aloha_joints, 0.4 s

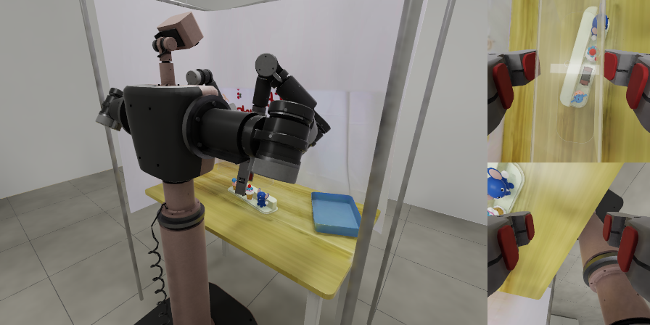R joints -24 106 -148 117 83 -124 8, 201 -124 191, -9 14 -99, -91 -41 2, 106. L joints -146 -109 133 -99 -40 118 14, 423 56 200, 18 -41 -89, -98 -2 -19, 75. Camera -414 -637 572, 72 61 -34, 64 -76 0
[-2.554, -1.907, 2.313, -1.726, -0.693, 2.056, 0.237, 0.70, -0.416, 1.849, -2.577, 2.044, 1.451, -2.169, 0.134, 1.00]

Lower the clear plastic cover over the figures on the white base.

[-2.658, -1.986, 2.293, -1.397, -0.784, 1.890, 0.520, 0.69, -0.416, 1.849, -2.577, 2.044, 1.451, -2.169, 0.134, 1.00]
